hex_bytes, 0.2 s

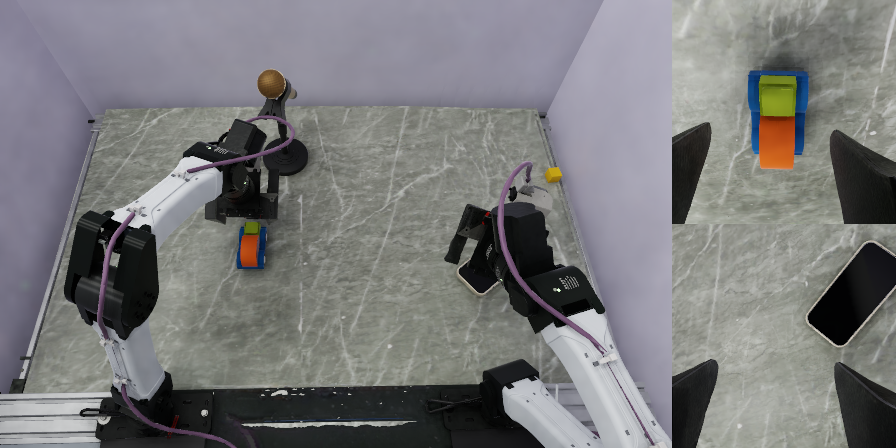R 261 776 412, 3 66 75, 95 21 -21, 87. L -166 879 539, 1 93 36, 100 -1 0, 87. Camera 968, 2 86 51, 100 -2 0

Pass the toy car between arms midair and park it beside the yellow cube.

8008008008008008000007FA80581280C7F0804000
